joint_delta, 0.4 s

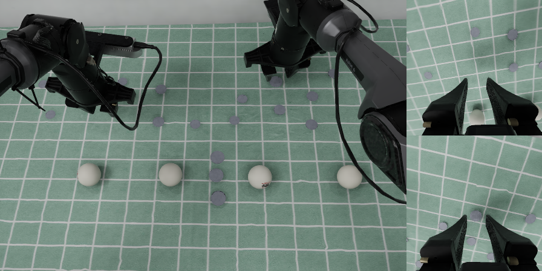R joints 21 138 -119 -1 65 9, 494 -128 33, 15 3 -99, 20 -98 0, 36. L joints -13 115 -81 -3 52 -1, 405 194 57, 14 -2 -99, -18 -98 -1, 34. Camera 10 -13 689, 47 4 -88, 0 -100 -4

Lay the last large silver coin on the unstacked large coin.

R503512530497465504501 L500500500500500500499
